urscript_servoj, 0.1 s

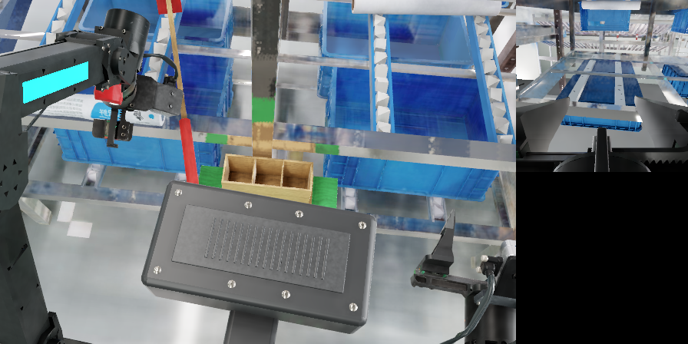R joints 1 3 -1 0 1 -3, 247 -257 185, 100 -1 -7, 1 100 -4, 86. L joints 0 118 74 -29 -18 85, 429 299 13, 28 28 -92, 95 7 31, 71. Camera 6 -24 767, 41 8 -91, 19 -98 0
servoj([0.0181, 0.0578, -0.0087, 0.0041, 0.0230, -0.0575]) # right
rq_move(0) # right
servoj([-0.0060, 2.0590, 1.2873, -0.5081, -0.3183, 1.4855]) # left
rq_move(44) # left

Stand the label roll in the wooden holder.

servoj([0.0081, 2.1067, 1.2918, -0.4665, -0.3113, 1.4922]) # left
rq_move(41) # left
